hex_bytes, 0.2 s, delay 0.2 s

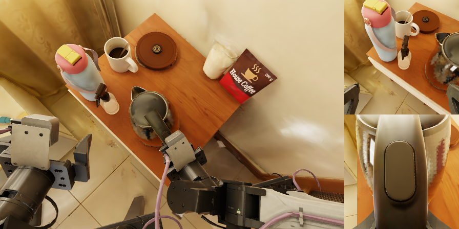R 54 551 57, -42 56 71, 82 -9 56, 26. L -166 415 54, 12 62 77, 99 -2 -15, 89. Camera 710, 10 97 24, 99 -11 0

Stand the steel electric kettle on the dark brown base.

7EA8038098047E87ECFFF800800800800800800000
